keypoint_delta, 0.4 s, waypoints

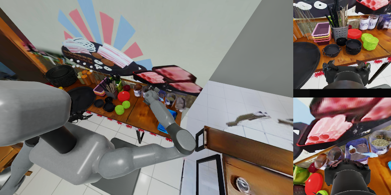R 59 764 659, 6 68 73, 80 40 -44, 3. L -580 893 499, 43 59 68, 85 0 -53, 89. Camera 1018, 0 79 62, 100 0 0

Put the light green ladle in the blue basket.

R609538428499567411494554413
